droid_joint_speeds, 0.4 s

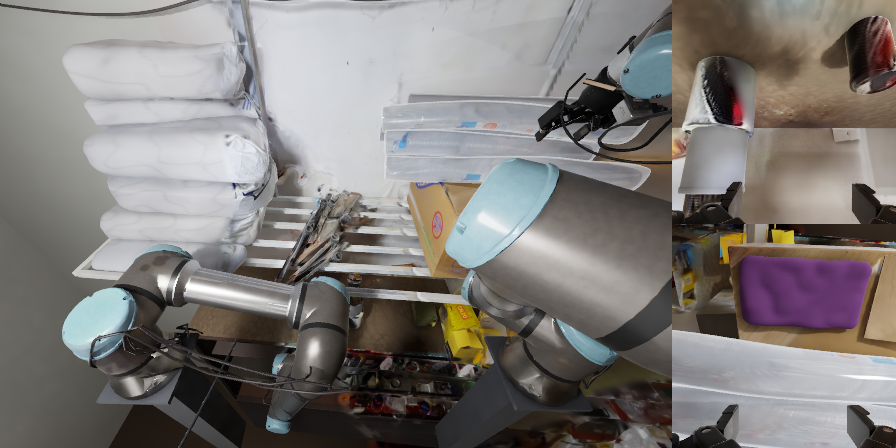R joints 44 -127 111 -96 -70 -42, 374 -526 982, 48 -1 -88, 1 100 -1, 87. L joints -4 12 98 -203 -23 -87, 351 48 179, 92 -9 -38, 10 100 0, 88. Camera -254 2 1236, 76 2 -65, 2 -100 -1

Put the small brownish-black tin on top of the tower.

[0.00, 0.00, 0.00, 0.00, 0.00, 0.00, 0.00, -0.05, 0.14, -0.02, -0.04, 0.02, -0.09, 0.00]
